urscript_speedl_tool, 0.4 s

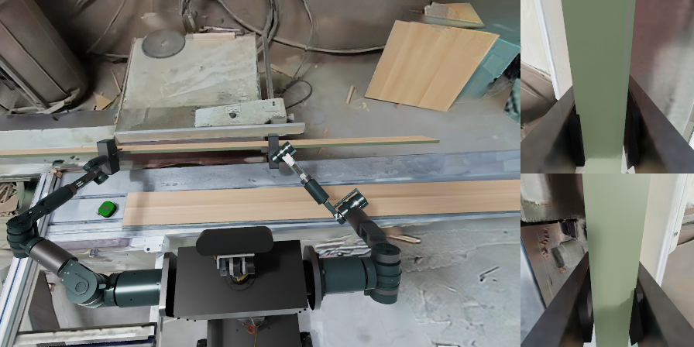R 58 1220 803, -1 73 69, -3 -69 73, 15. L -693 1219 773, -3 72 69, 3 70 -72, 15. Camera 1328, 0 88 47, 100 0 0

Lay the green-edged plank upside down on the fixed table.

speedl(in_tool([0.014, -0.005, 0.005, 0.00, 0.00, 0.00]), a=5) # right
rq_move(255) # right
speedl(in_tool([-0.014, 0.005, 0.007, 0.00, 0.00, 0.00]), a=5) # left
rq_move(255) # left
